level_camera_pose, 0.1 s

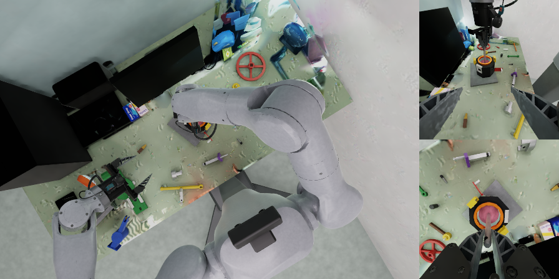R -47 966 131, 0 100 1, -99 0 -11, 10. L -231 905 -55, 61 58 55, 67 0 -74, 81. Camera 1154, 0 100 4, 100 0 0
R488741283500600501401500489010 L442726236561558555567500426081

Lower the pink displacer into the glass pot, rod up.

R488742283500600501401500489000
